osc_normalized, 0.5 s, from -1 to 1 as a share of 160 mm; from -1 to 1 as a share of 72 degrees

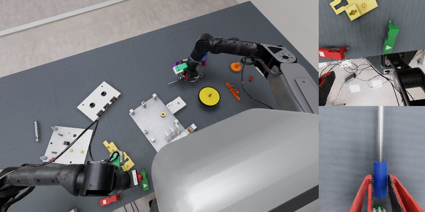R 539 -239 45, 3 23 -97, 100 -3 2, 14. L 173 196 174, -12 -6 -99, -15 -99 8, 99. Camera 169 76 773, 34 -15 -93, -40 -91 0

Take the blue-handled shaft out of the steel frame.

[-0.002, 0.001, -0.136, 0.000, 0.000, 0.000, 1.00, 0.000, 0.000, 0.000, 0.000, 0.000, 0.000, -1.00]
